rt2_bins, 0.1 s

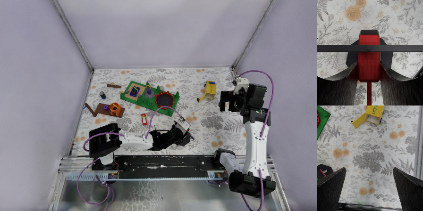R 253 -335 266, 76 7 -64, 9 -100 0, 87. L 156 -100 83, 57 -62 -54, -74 -68 0, 34. Camera -170 14 965, 51 2 -86, 0 -100 -2

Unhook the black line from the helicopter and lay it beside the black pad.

0 128 127 129 128 127 127 4 128 128 126 128 128 128 255
